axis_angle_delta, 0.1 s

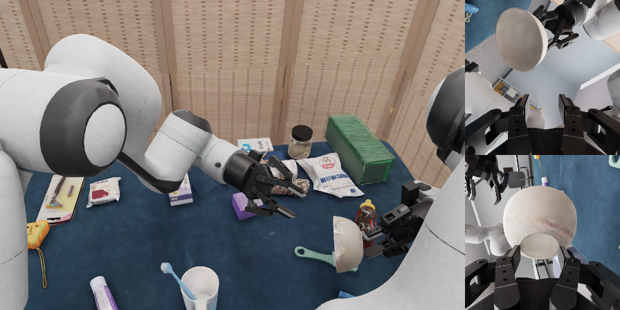R 315 -354 180, -28 94 -21, -7 -23 -97, 48. L 366 -185 260, -64 -77 -7, 42 -42 81, 38. Camera -152 -30 850, 75 -4 -66, -5 -100 1

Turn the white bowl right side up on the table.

right position: -0.5 2.2 1.1; rotation: 0.95 -0.30 -0.12 9.1; gripper: 0.8
left position: 0.9 -1.8 -0.7; rotation: -0.78 -0.25 0.58 2.6; gripper: 3.8
